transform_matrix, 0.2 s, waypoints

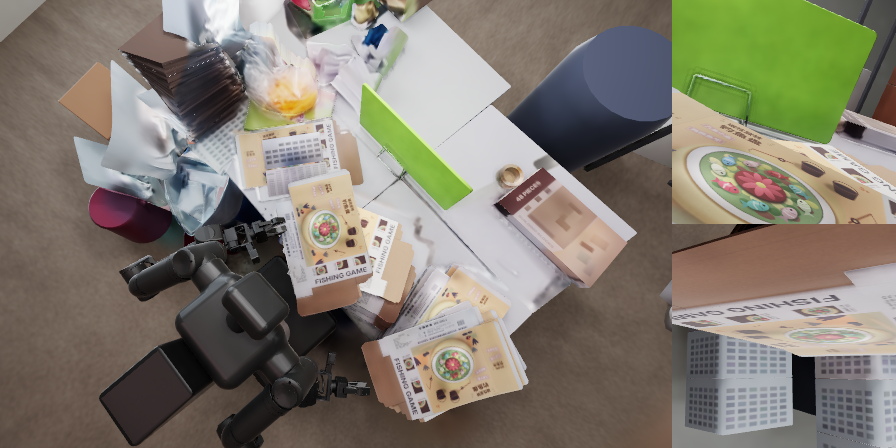R 85 -472 105, 68 -73 -12, 6 -10 99, 47. L 255 229 168, 92 -35 -17, -28 -30 -91, 49. Camera 253 -105 1484, 13 14 -98, 75 -66 0
right matrix: 0.733 0.061 0.677 0.085 0.679 -0.102 -0.727 -0.472 0.025 0.993 -0.116 0.105; gripper: 0.047
left matrix: -0.271 -0.280 0.921 0.255 -0.888 -0.298 -0.351 0.229 0.373 -0.912 -0.168 0.168; gripper: 0.049

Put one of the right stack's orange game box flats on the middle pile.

right matrix: 0.760 0.048 0.648 0.086 0.650 -0.051 -0.759 -0.488 -0.003 0.998 -0.070 0.096
left matrix: -0.358 -0.153 0.921 0.232 -0.912 -0.155 -0.381 0.204 0.201 -0.976 -0.084 0.160; gripper: 0.045
